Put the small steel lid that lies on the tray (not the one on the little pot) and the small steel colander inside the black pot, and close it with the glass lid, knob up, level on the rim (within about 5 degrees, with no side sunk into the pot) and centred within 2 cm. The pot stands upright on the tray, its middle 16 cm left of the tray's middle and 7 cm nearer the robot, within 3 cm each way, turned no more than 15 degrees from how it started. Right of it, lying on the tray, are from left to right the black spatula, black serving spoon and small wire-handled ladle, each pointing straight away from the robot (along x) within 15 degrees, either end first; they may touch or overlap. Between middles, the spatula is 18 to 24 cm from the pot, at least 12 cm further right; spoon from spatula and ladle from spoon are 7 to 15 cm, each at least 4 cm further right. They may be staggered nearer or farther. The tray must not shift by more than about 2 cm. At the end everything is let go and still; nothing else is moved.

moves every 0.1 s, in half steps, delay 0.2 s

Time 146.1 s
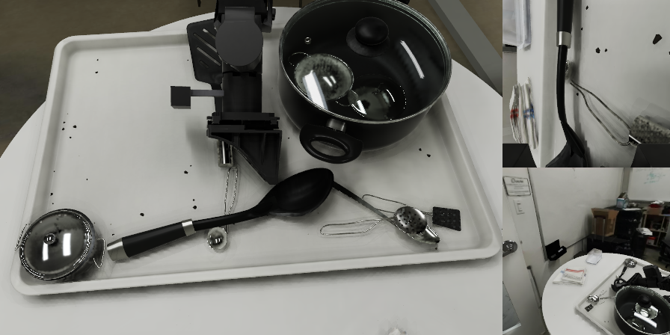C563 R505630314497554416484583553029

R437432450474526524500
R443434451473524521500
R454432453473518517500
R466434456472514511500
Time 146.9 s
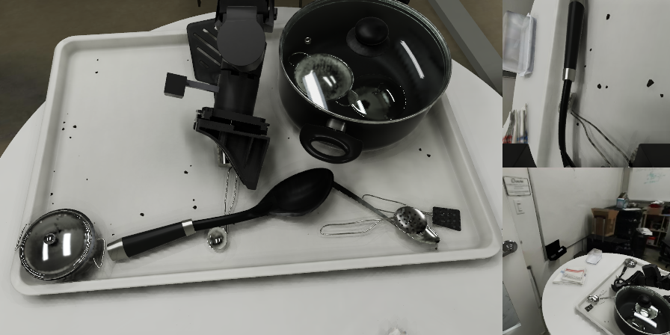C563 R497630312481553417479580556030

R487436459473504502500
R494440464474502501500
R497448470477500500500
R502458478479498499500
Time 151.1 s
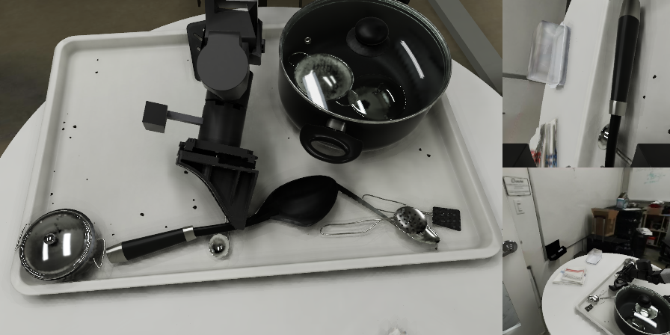C563 R494624295483540410478588543030

R501538517512500500500
R501538517512500500500
R501538517513500501500
R501538517513500501500
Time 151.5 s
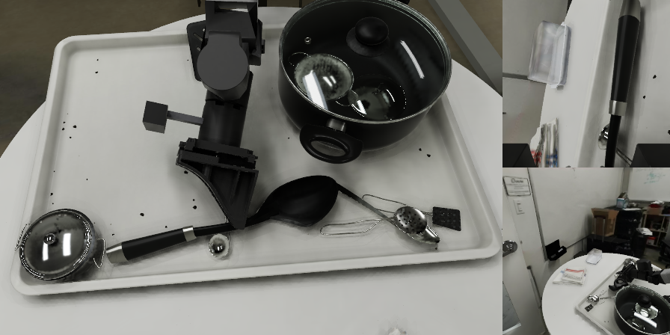C563 R494624295483539410478588542029

R501538517513500501500
R501536517512500500500
R501534517512500500500
R501536517512500500500
R501536517512500500500
R500534516512500500500
R500536516513500501500
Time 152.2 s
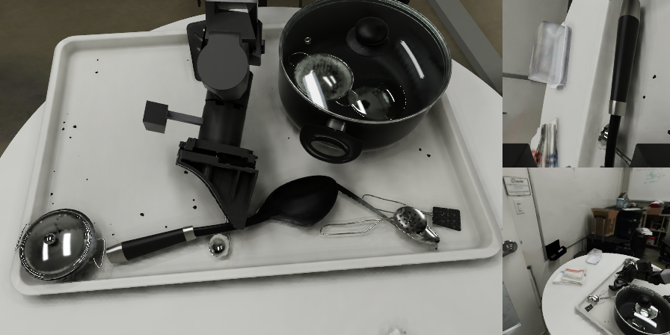C563 R494624295483539409478588542029

R501536517513500501500
R501534517513500501500
R501534517512500500500
R500534516512500500500
R501530514513500501500
R502526515513500501500
R502516515513500501500
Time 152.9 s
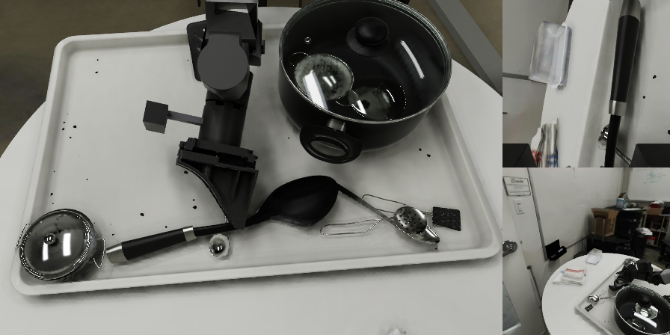C563 R494624295483538409478588541029

R502508515513500501500
R503498514513500501509
R503488511512500500509
R505480510509500501508
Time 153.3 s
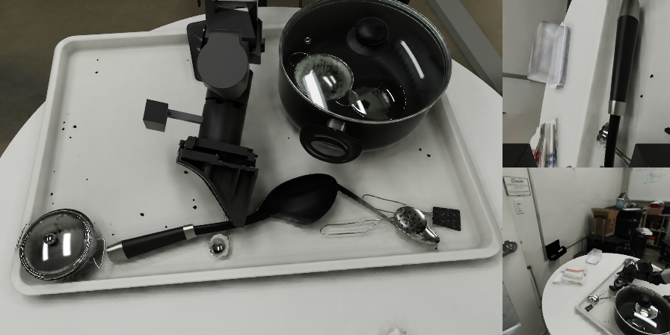C563 R494624296483540410478588543030

R504476512509500501500
R505472508
R505470503
R507468497
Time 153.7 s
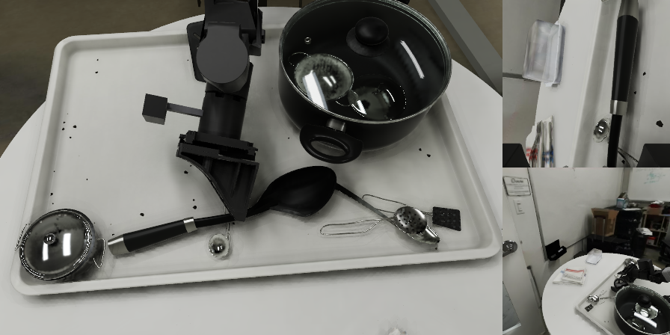C563 R494624298483544412478585547035

R506470494
R505470491
R505470491
R505468491
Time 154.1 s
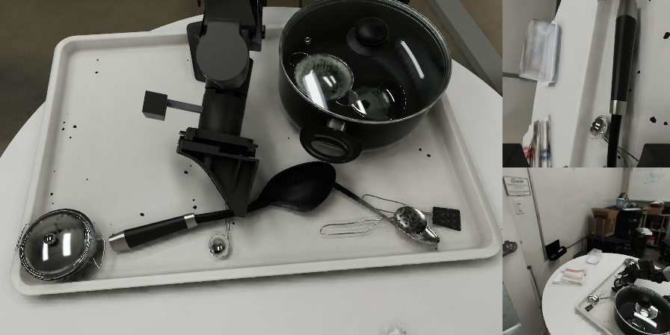C563 R494624299483545413478585548035

R505468491
R505468491
R505470491
R505468491
R505468491
R505470491
R505468491
R505468491
R505468491
R505470491
R505470489
R505470489
R501470487495502501500
R498470487493502500500
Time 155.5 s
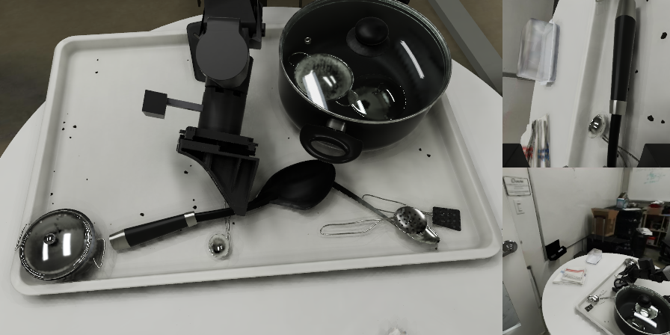C563 R494624300483547414478584550035

R499470486492502502500
R499472486490502501500
R499472486490502501500
R499472486490500501500
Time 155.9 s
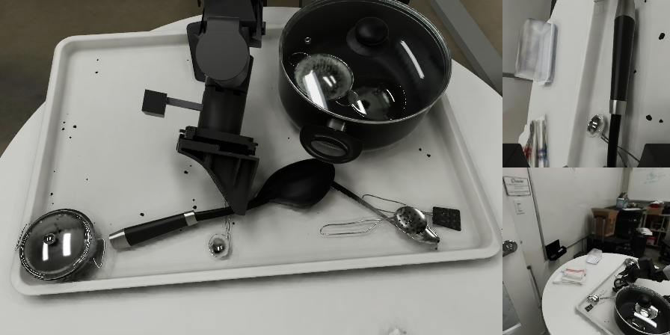C563 R494624300482548414478583551035

R498472487491500499500
R499472486491500499500
R500474488491500499500
R498474487491500499500
R500474488491500499500
R500474488491500499500
R500474488491500499500
R500476488491500499500
R500476488493500500500
R500476488493500500500
R500478488493500500500
R499478490493500500500
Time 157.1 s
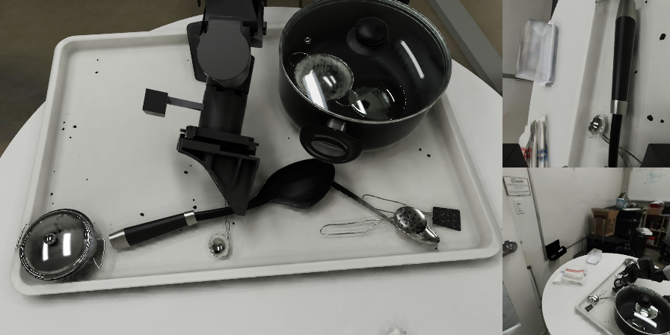C563 R494624300482547414478583551036

R499478490493500500500
R501478491494500499500
R502482492
R501484494
R501488494
R502492497
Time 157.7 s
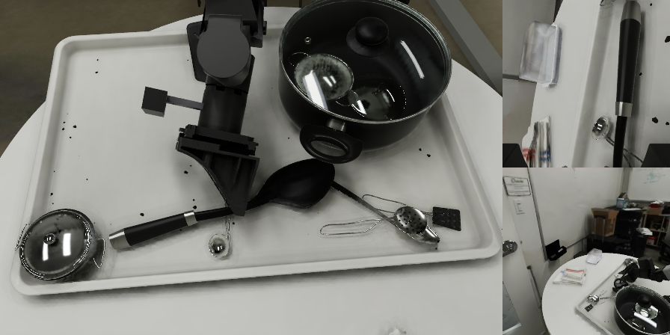C563 R494622299482546413478584549036

R502494497
hold
hold
hold
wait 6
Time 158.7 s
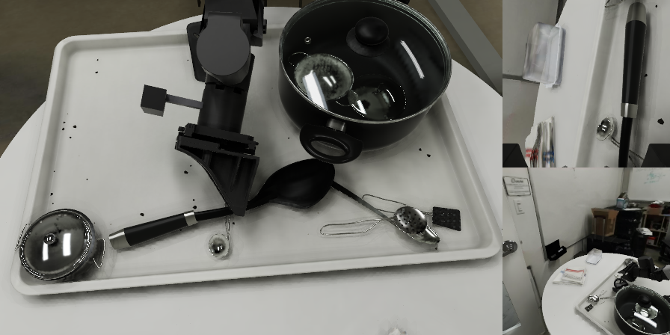C563 R494621298482545413478585548036

R501504503
R501506503
R501506503
R493506507
R487506513502502497500
R477506523503504490500
R469506532506506487500
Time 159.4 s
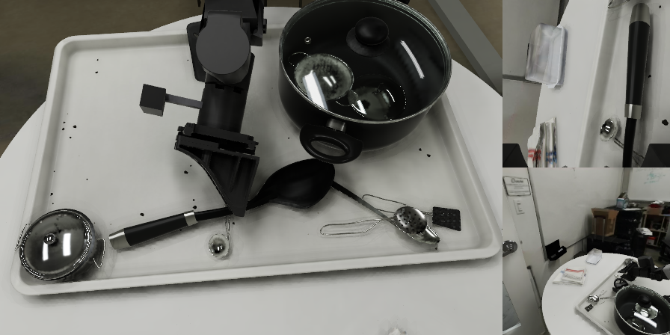C563 R494621298482545413478585548036

R459506533502506485500
R452504532501508487500
R464514520498506487500
R480524514498502492500
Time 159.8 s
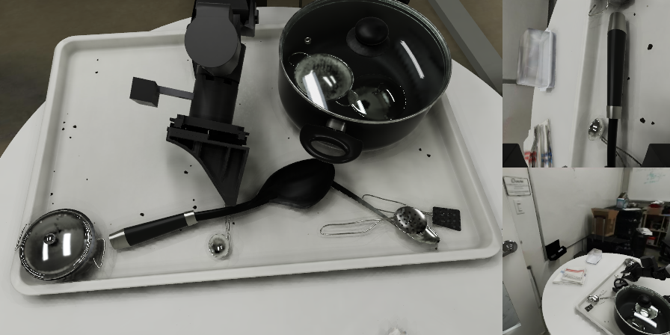C563 R488621304481550415486584553036

R497532505497500493500
R501540505
R504550505
R504558509
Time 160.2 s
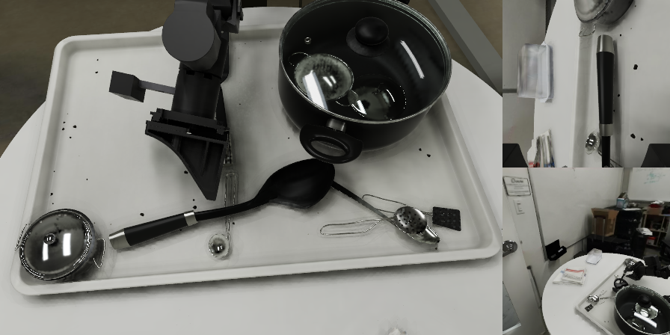C563 R485620303481549415489585551036

R504576516
R503590523510498499500
R504592524510498499500
R504590524510498499500
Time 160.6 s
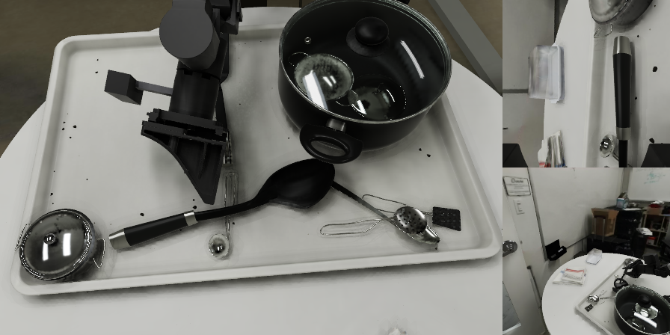C563 R485618301481545413489587548036

R504586524510498499500
R503578523510498499500
R503576525510498499500
R504574528512498500500
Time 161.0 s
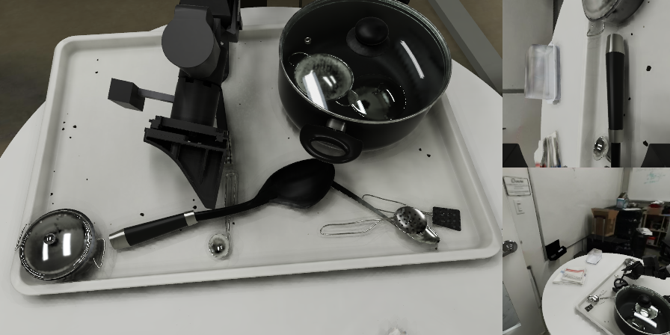C563 R485620300481545413489587547036

R504576528512498500500
R504576528512498500500
R502574527512498500500
R503570525512498500500
R504550521507498500500
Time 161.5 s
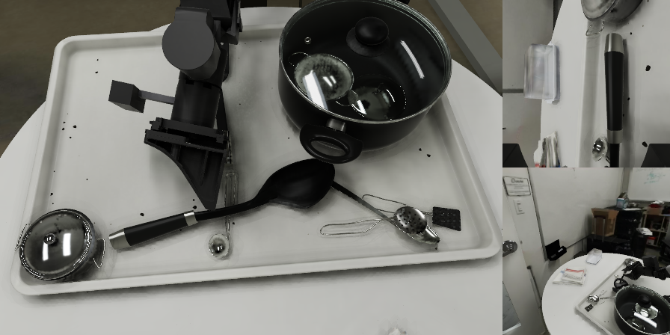C563 R485625302481547414489586549036

R502520508
R501504503
R501504503
R501504503
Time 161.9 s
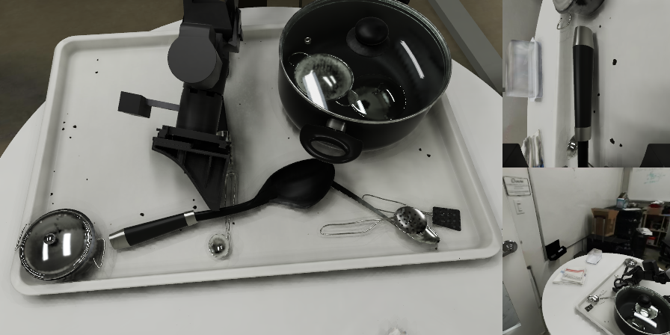C563 R485629303482549414489585551036

R501504503
R501504503
R501504503
R499504502
R499504502
R499504502
R501504503
R501506498
R499506495
R496506488
R494508482
R497508486
R497508489507500500500
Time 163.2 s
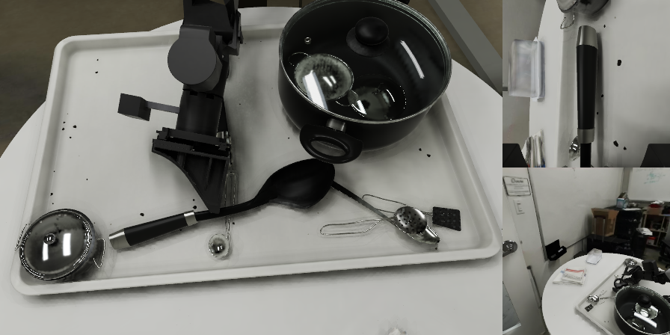C563 R485629301482546413489587548036

R497506489508500498500
R496506491508500498500
R498504492508500498500
R497504493508502498500
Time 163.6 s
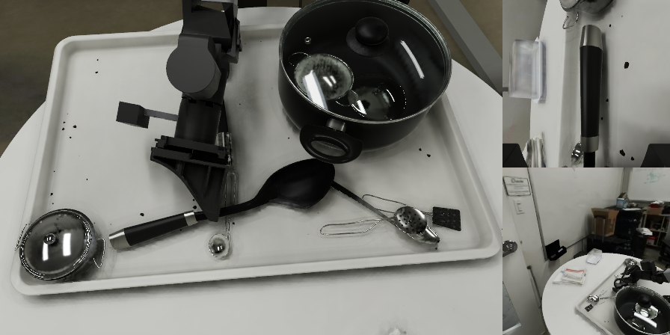C563 R485629299482546413489587548036

R498502496507502500500
R497502501507502500500
R498502503507502500500
R498502503505502499500
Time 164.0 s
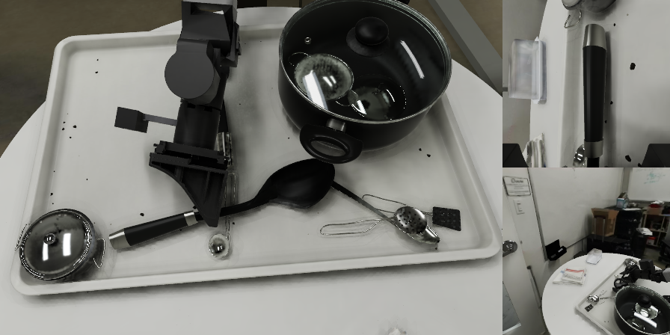C563 R485629297482547413489586549036

R498502503505502499500
R498502503507502500500
R498504503505502499500
R498502503505500499500
R499502502505500499463
R501502503505500499463
R499494497500500500476
R500492496497500501491
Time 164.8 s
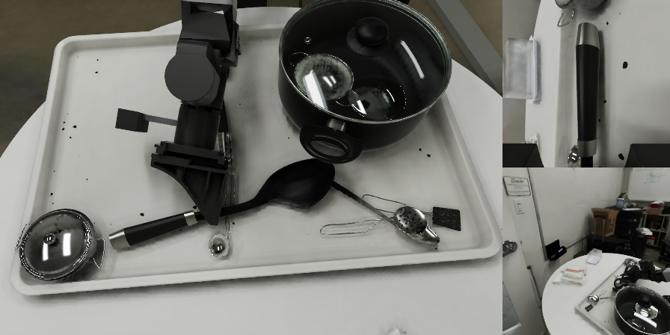C563 R485631298483550415489585552010

R499490495497500501491
R499490495497500501491
R499490495
R499490495
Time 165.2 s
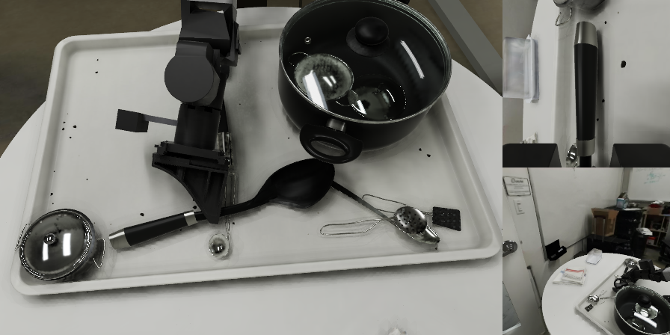C563 R485631299483551416489584553010

R499490495
R500492496
R499490495
R499490495
R500490496
R500492496
R500492496
R500492496
R499492495
R499492495
R500492496
R499488497
R499484497
R497476501495500504491
R497468505498500508491
R491458511497500512491
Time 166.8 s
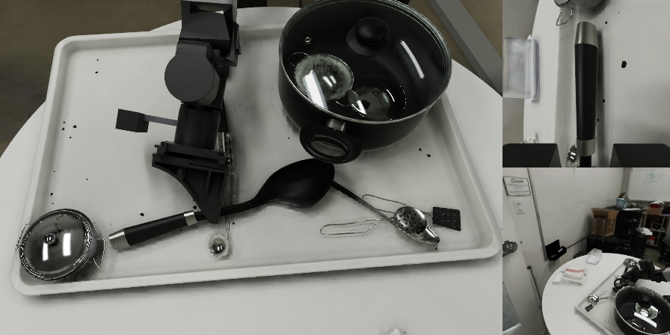C563 R485631299483549415489585551010

R485446510494500517491
R474436512491500523491
R466426510487500525491
R451420512486500522491
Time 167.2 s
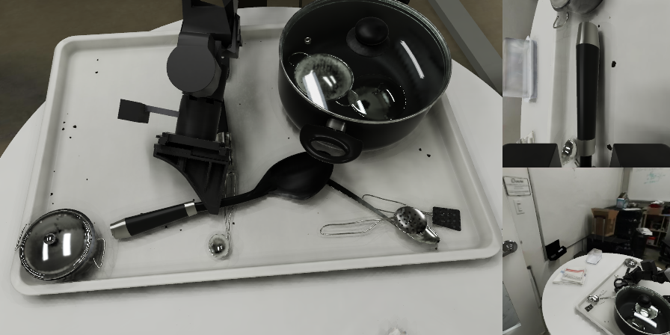C563 R485631303481550416486583553009

R433416513486502519491
R419412514488498516491
R417406513489494514491
R425400511494482517491
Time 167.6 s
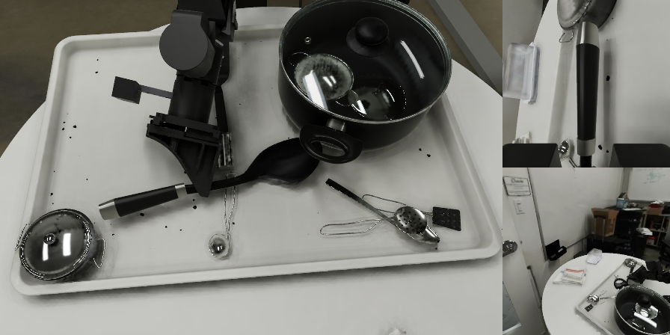C563 R476628310476550417479581555009

R437396511499470521491
R452400513504458524491
R463414522513452524491
R480440532522450525491
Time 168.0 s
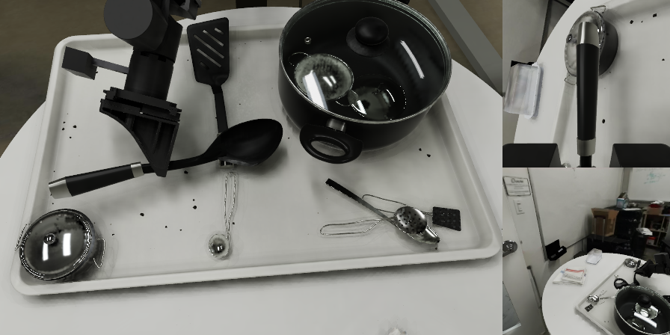C563 R464619313479549415470579553009

R493464542527448526491
R507482546529448525491
R511484544529446525491
R512474542528446524491
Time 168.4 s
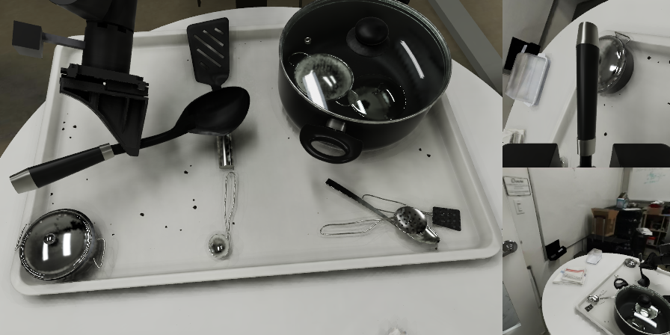C563 R458615318490556418450569553009

R509464538525446525491
R504460540522448525491
R498458541522450525491
R497460543524450526491
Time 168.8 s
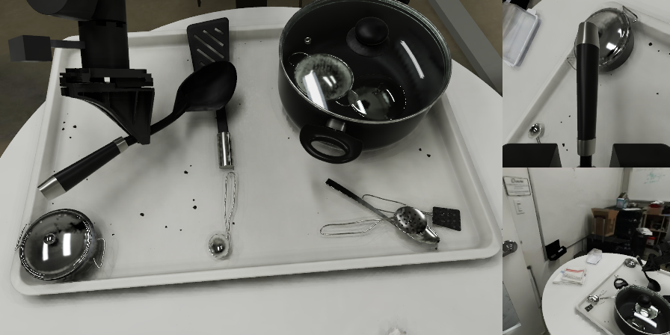C563 R460618324502567426431555548009

R499462544524450526491
R503470544525450525491
R508484549528450524491
R513500552529450522491
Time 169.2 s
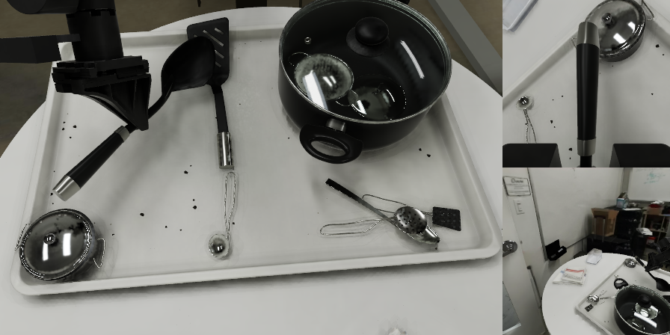C563 R458615329508576436414538535009

R518518555531450521491
R523542563536450522491
R529562572541450521491
R533570572542456519491
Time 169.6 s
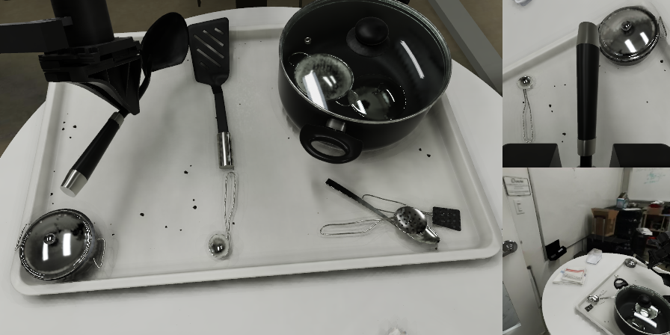C563 R457610331510581442406526520009

R530568570539460517491
R522564556530472512491
R515558544521482508491
R510556530514490504491
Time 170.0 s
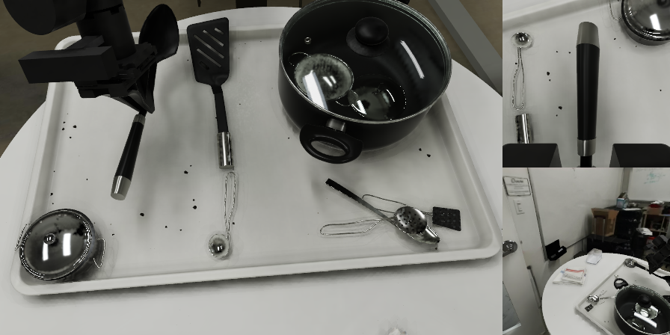C563 R461618337512589456401516505009

R509554524511494502491
R510550518509494501491
R511548513506494501491
R511538509503496502491
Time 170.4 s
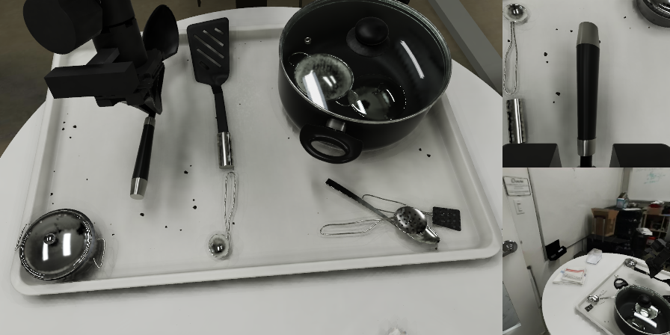C563 R461624340512591461401515503009

R510530503
R511530502
R510528506
R511532509504496500491
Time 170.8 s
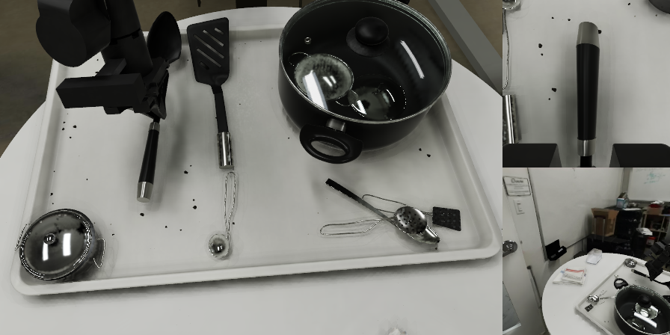C563 R462627340512591461401514503009

R511538513507496500491
R511538513507496500491
R511528513507496500491
R511516513505496499491
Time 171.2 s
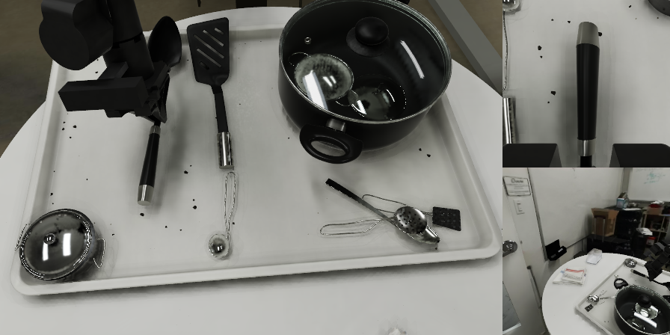C563 R462630340512591460401514502009

R509508508
R509508508
R509508508
R509508508
R508508510
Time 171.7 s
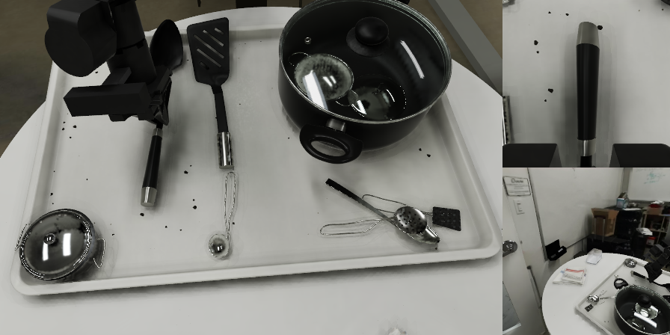C563 R462631340512591461401514502009

R506508509
R503508507
R500506507
R501506505
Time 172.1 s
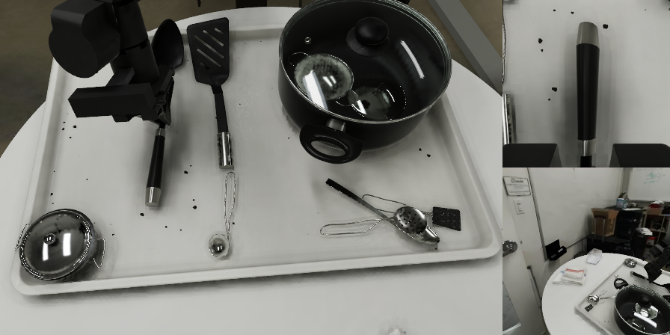C563 R463631341513592462401514501009

hold
hold
hold
R500498500500500500532
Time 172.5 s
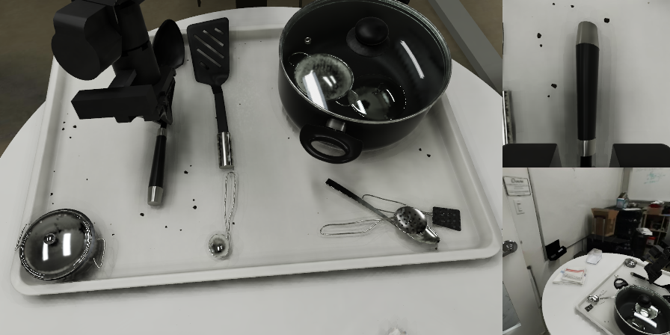C563 R463632341513592463401514501011

R500498500500500500532
R500498500500500500528
R500498500500500500507
hold
hold
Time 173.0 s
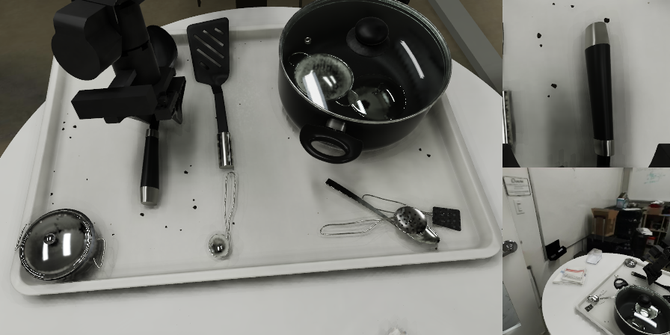C563 R463632341513592463401514501041

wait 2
R499494502
R498488503
R498472508
R496454507
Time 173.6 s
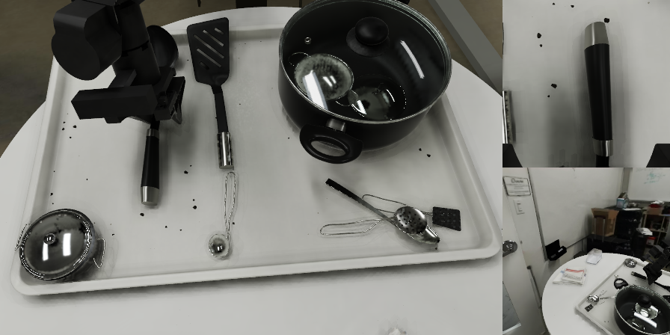C563 R463632342513592463401514501041

R493424503
R489398495493502503500
R488370486489500503500
R489354479488500504500
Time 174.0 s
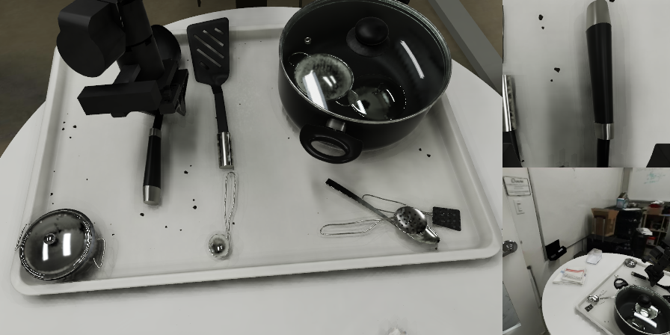C563 R465630346514594468401515501041

R497364475482502506492
R507386476481502505492
R526424473473504507500
R540454457463506510500
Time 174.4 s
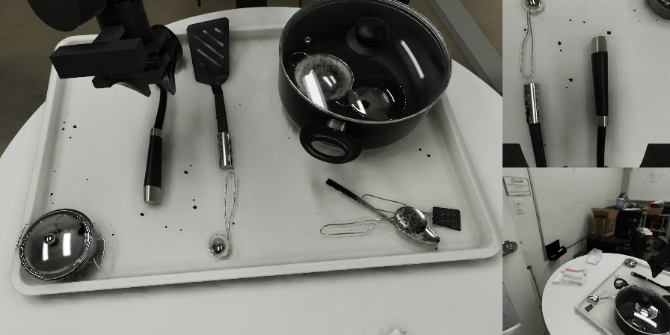C563 R464612344513592463401514500030

R555476440453508511500
R558478416441510516500
R551470400431514517500
R542458392427516516500
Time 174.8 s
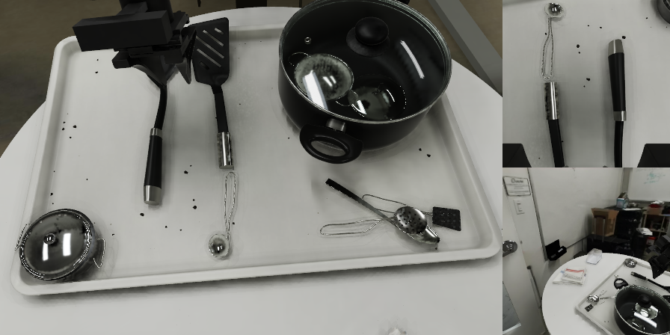C563 R476616344510587452401511498034

R535454388428518515500
R533454389431516514500
R526464399442516511500
R521482419454514507500
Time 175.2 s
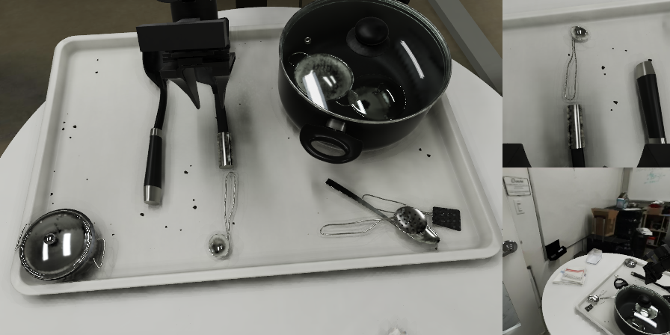C563 R484618336505576435400505499034

R515508444467512504500
R503524472482512503500
R501528479487510502500
R502516478487510502500
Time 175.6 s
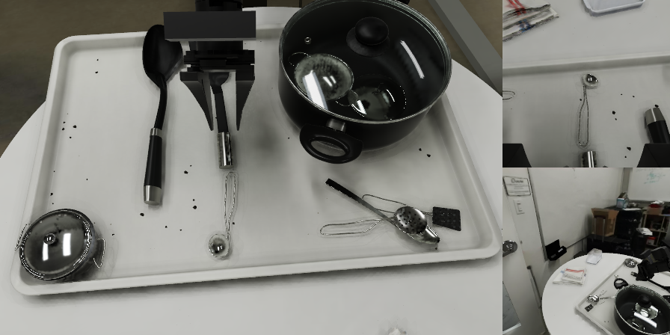C563 R489619327501563423400502500034

R507508474486508501500
R508506472486508501500
R509504473488506500500
R505502477488506500500
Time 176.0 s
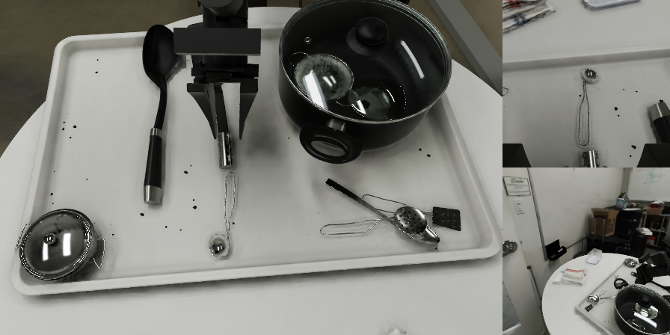C563 R490622326500562421400501501034

R504504479490506501500
R503506480490508501500
R503506480491508499500
R502504485491506499500
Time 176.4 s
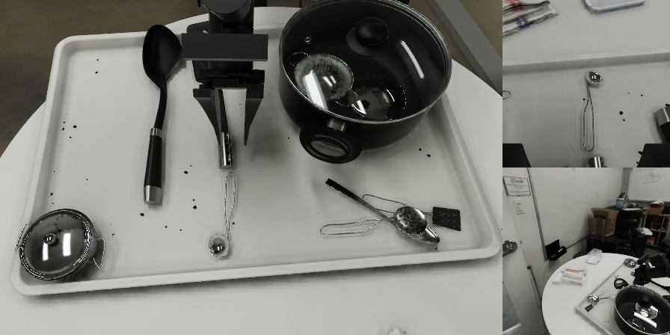C563 R491623325499560420400500501034

R501500487492506498500
R497496486491506499500
R497496486494506499500
R497498489494506499500
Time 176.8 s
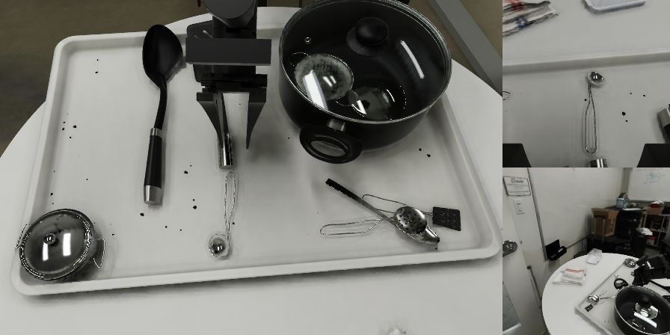C563 R491623324499559419400500502034

R498500492496506500500
R499500495
hold
hold
